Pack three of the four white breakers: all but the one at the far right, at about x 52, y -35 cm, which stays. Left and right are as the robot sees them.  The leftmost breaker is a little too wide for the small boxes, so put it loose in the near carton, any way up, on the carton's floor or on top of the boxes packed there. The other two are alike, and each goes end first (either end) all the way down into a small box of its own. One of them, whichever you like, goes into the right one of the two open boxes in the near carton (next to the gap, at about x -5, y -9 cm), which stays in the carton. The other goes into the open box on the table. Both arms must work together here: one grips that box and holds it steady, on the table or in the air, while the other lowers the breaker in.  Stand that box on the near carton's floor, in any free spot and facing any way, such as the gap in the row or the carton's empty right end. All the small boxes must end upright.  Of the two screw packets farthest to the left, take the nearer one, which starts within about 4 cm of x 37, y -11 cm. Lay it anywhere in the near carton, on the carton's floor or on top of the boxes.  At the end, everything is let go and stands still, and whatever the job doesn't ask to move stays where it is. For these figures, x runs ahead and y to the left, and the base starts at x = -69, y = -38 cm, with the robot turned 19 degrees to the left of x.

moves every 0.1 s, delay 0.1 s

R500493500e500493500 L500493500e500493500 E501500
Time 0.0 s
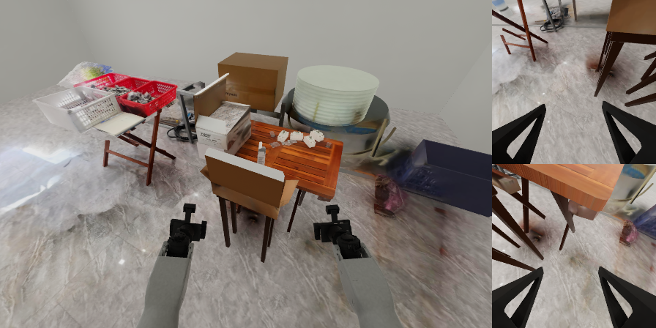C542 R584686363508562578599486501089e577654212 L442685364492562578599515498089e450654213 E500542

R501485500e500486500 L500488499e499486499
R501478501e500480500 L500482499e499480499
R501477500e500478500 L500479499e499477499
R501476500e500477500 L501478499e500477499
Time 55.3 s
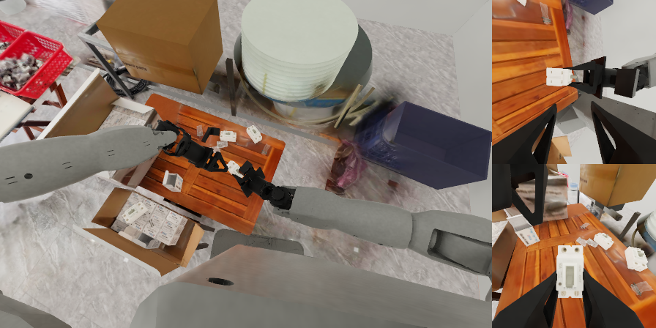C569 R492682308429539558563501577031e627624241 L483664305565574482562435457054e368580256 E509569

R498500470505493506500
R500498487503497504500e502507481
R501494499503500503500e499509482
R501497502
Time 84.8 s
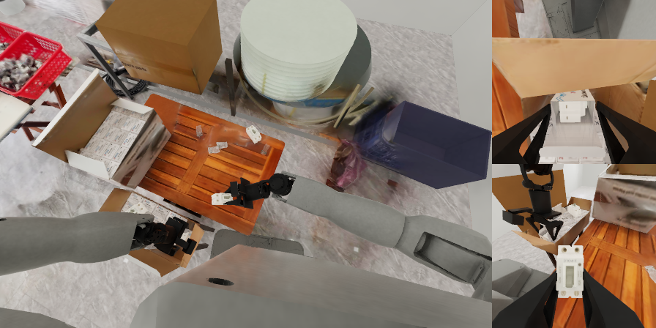C569 R482683283411544488487502599031e621630237 L442706251521597493460502408071e360573236 E509569

R499500498
R499500498 L500502498
R499500498 L500502498
R499500498 L499501498
L499501499
L499501499
L500502499
L500502498
L500501498
L499501498
L498499499
L498497499
L497491499
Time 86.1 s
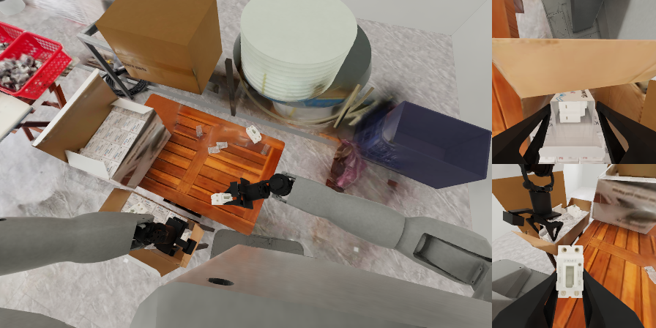C569 R482682283411543488487501599031e621630237 L442706250521597492460501408071e360572235 E509569

L496485501
L494478502
L492474503
L493470506498496500500
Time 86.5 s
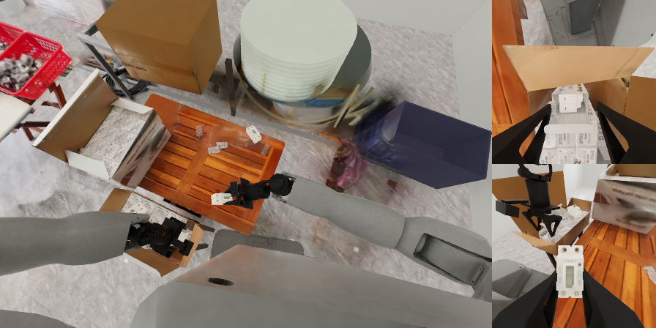C569 R482682283411543488487501599031e621630237 L441698250521597491460501408071e358566234 E509569

L494468508496493500500
L496469511493488500500
L499471513491485499500
L502475516488480498494
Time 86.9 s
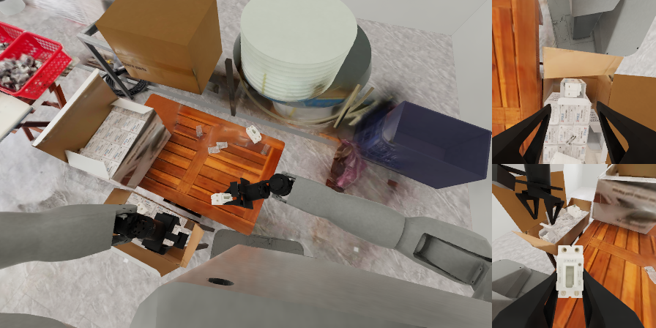C569 R482682283411543488487501599031e621630237 L440687252524596486472493404071e356557233 E509569

L505477518486477498494
L507481520484473498489
L509484522482471497490
L509486523481470497493
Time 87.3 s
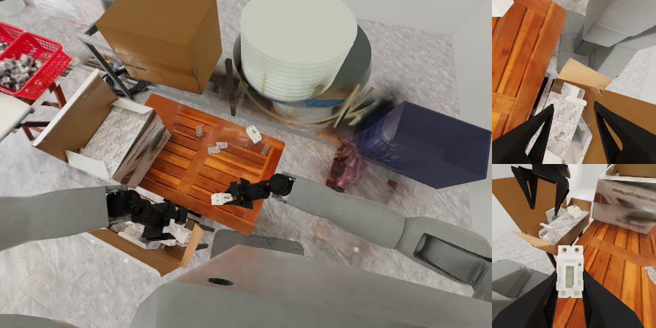C569 R482682283411543488487501599031e621630237 L444678258535590475505472404060e356554233 E509569

L510487524481469497500
L511487523481469497500
L512487522481469497500
L512487523481469497500
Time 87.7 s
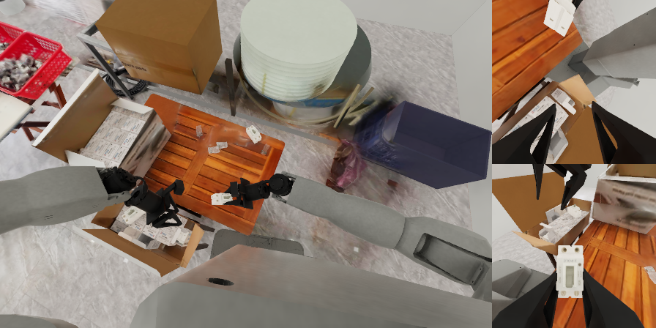C569 R482682283411543488487501599031e621630237 L449671267553579469546443432056e356554234 E509569

L511486523481469497500
L511488522482471497500
L512489521482472497500
L514493518484475497500
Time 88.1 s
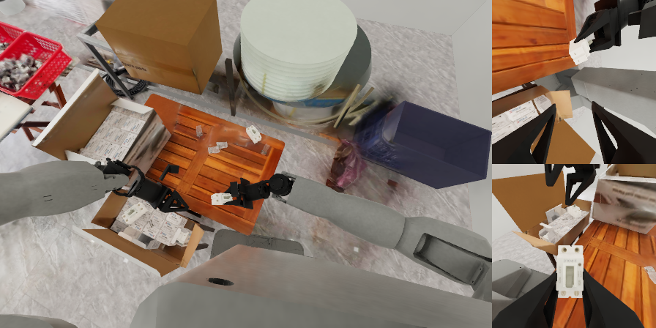C569 R482682283411543488487501599031e621630237 L453665274567570475562429468056e357555235 E509569

L517497516487478497500
L518502513490484498500
L519505511492487498500
L518509508495492499500
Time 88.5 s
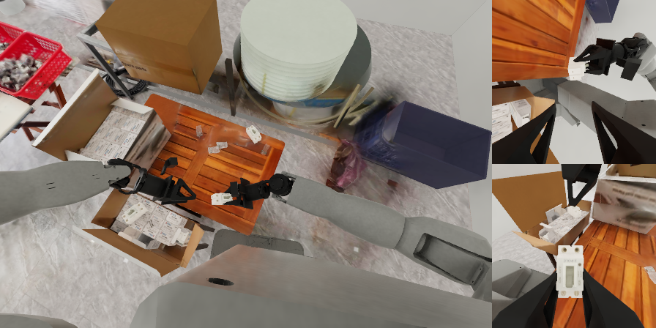C569 R482682283411543488487501599031e621630237 L459664280575564482565424500056e357557236 E509569

L517510506497495499500
L514510504
L513509503
L508507501
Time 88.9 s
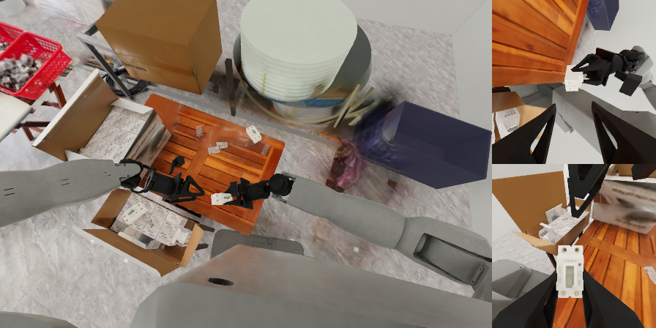C569 R482682283411543488487501599031e621630237 L466667283576563485564424507056e358563239 E509569

L505506501
L502504501
L500503501
L501502500
